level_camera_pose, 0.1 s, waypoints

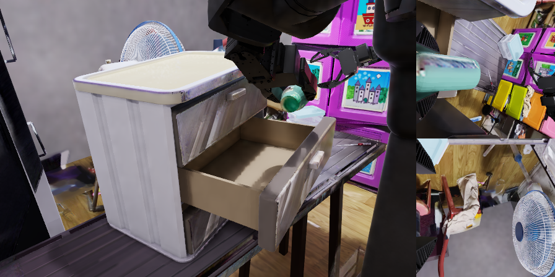R 353 225 1017, -85 35 39, -17 -89 42, 80. L 170 172 582, 49 63 60, 84 -17 -51, 52. Camera 457, -3 40 91, 100 7 0
R588556504415535539483411542080 L542543396549563560584483449052

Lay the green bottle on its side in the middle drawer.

R588556504415535540483411542080 L541544394547564561586485450039
